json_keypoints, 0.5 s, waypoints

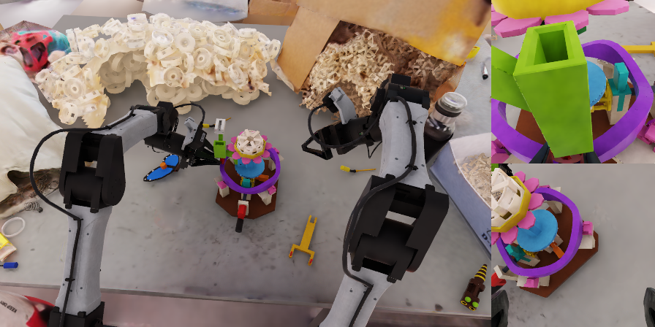R 459 -210 208, 30 66 -69, 73 -63 -28, 93. L 461 45 98, -5 -95 -32, -99 9 -11, 21. Camera -48 -95 761, 60 7 -80, 12 -99 0
{"right": {"points": [422.6, -288.9, 290.9, 417.6, -174.4, 224.2, 499.6, -245.0, 192.3]}, "left": {"points": [467.4, 158.9, 136.2, 441.4, 47.2, 95.5, 481.5, 43.5, 100.1]}}

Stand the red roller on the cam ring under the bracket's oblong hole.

{"right": {"points": [422.4, -288.8, 290.5, 427.7, -182.8, 219.8, 490.2, -236.7, 195.9]}, "left": {"points": [465.6, 159.0, 135.4, 433.0, 47.7, 93.8, 488.0, 43.1, 100.0]}}
